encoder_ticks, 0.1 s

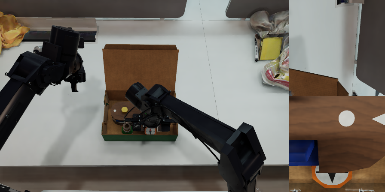R joints 45 114 91 -64 1 44, 281 -32 58, 1 1 -100, 1 -100 -1, 51. L joints -23 90 97 -52 -17 -105, 418 184 281, 70 0 -71, 71 0 70, 43. Camera -2 -2 848, 46 -1 -89, 1 -100 1
2560,3340,3081,1316,2060,2552,51,1784,3075,3152,1455,1854,848,43

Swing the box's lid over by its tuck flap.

2562,3323,3152,1220,2060,2553,50,1784,3075,3152,1455,1854,848,42
